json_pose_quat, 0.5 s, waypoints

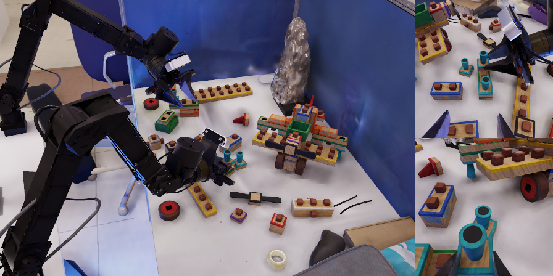R 506 -141 44, 85 37 -38, 40 -92 0, 31. L 469 27 147, 30 -86 -42, -94 -33 0, 44. Camera 161 -819 740, 31 71 -63, 92 -40 0
{"right": {"position": [0.506, -0.141, 0.044], "rotation": [0.112, -0.812, -0.171, -0.546], "gripper": 0.031}, "left": {"position": [0.469, 0.027, 0.147], "rotation": [0.311, 0.688, -0.487, 0.439], "gripper": 0.044}}

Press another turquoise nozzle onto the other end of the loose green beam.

{"right": {"position": [0.506, -0.141, 0.037], "rotation": [0.112, -0.814, -0.171, -0.544], "gripper": 0.000}, "left": {"position": [0.468, 0.027, 0.147], "rotation": [0.311, 0.688, -0.488, 0.438], "gripper": 0.045}}
